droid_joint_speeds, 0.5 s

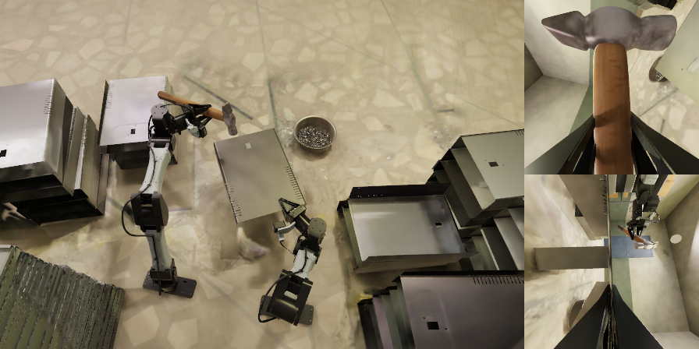R joints -12 71 26 49 -65 -87, 321 -144 240, 61 79 3, -2 -2 100, 3. L joints 10 115 112 3 60 74, 553 181 403, 65 -76 0, -21 -18 -96, 39. Camera -258 -193 1364, 52 11 -85, 21 -98 0

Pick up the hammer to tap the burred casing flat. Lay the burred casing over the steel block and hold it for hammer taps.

[-0.01, 0.01, 0.00, 0.04, 0.00, 0.01, 1.00, -0.08, 0.12, 0.17, -0.06, -0.02, -0.01, 1.00]
